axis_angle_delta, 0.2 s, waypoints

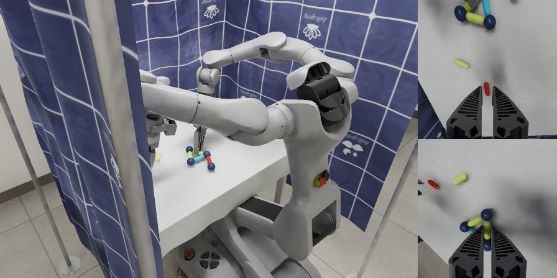R 460 47 27, -13 28 -95, 41 -86 -31, 18. L 477 290 68, 17 10 -98, -95 28 -13, 30. Camera -465 763 889, 63 -53 -56, -65 -76 0

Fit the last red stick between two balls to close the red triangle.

right position: 0.0 0.0 0.0; rotation: 0.51 -0.71 0.48 0.3; gripper: 1.4
left position: 0.4 1.0 0.0; rotation: -0.14 -0.11 0.98 4.1; gripper: 3.1
